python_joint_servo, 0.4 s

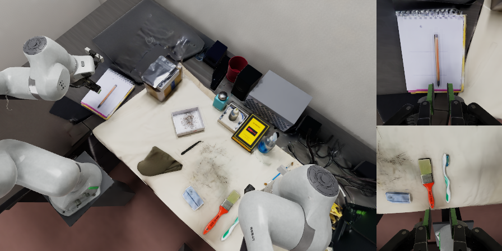R joints 62 -26 -56 -146 -20 115 26, 360 -258 194, -23 1 -97, -4 -100 0, 32. L joints 22 -21 18 -168 4 156 27, 299 515 134, 17 2 -99, 18 -98 1, 23. Camera 224 -91 987, 24 22 -94, 67 -74 0
right.servo_j([1.083, -0.454, -0.978, -2.556, -0.352, 2.014, 0.457])
right.gripper.move(0.032)
left.servo_j([0.385, -0.359, 0.314, -2.932, 0.065, 2.726, 0.469])
left.gripper.move(0.023)

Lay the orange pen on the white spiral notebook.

left.servo_j([0.392, -0.393, 0.315, -2.946, 0.100, 2.711, 0.438])
